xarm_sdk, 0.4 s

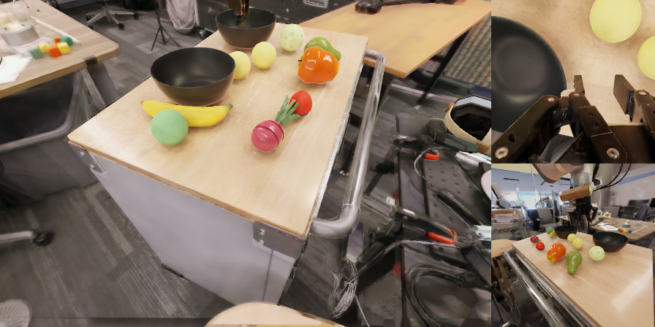R 647 -104 108, 3 -16 -99, -14 98 -16, 36. Camera 389 460 294, 27 -60 -75, -92 -40 -1
arm.set_servo_cartesian([646.6, -104.0, 107.7, -170.8, 0.2, -172.0])
arm.set_gripper_position(345)

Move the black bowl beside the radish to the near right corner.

arm.set_servo_cartesian([667.4, -117.6, 101.8, -169.7, -0.3, -170.9])
arm.set_gripper_position(349)
